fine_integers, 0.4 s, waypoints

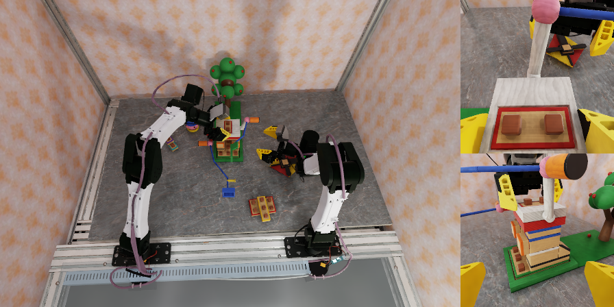R 380 -156 125, 40 92 -4, 92 -40 -1, 92. L 439 -17 151, -3 -86 -50, -100 3 1, 78. Camera -175 4 956, 52 -3 -85, -5 -100 0
37963,-15573,12530,-15469,-10034,-14732,9244,43944,-1689,15102,15608,-15996,8927,7784

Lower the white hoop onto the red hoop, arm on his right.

37953,-15483,12556,-15456,-10055,-14736,9226,43950,-1698,15624,15652,-16026,9054,3670
